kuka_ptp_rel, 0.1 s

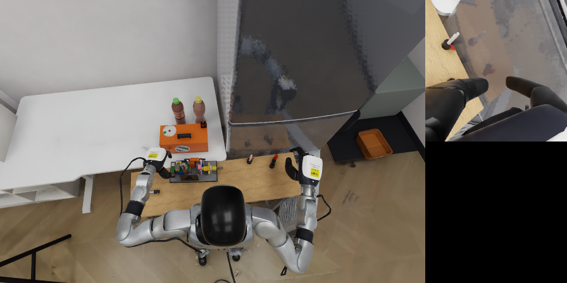R joints 45 -37 -36 -22 -15 -16 -7, 283 -313 221, 77 38 -52, 64 -35 69, 24, tips -19 103 186, -19 141 195, -18 101 111, -37 101 107, -57 105 101. L joints 17 66 0 -18 21 6 -21, 306 230 87, 8 -38 -92, 100 2 8, 73, tips 10 79 197, 10 167 200, 12 102 112, 31 108 109, 50 113 101. Camera -112 24 1120, 46 -1 -89, -3 -100 -1

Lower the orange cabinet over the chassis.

R: GRIP(27.6)
L: PTP_REL {A1 -1.05, A2 0.64, A3 1.14, A4 3.13, A5 -1.91, A6 -2.20, A7 -0.52}
L: GRIP(80.3)
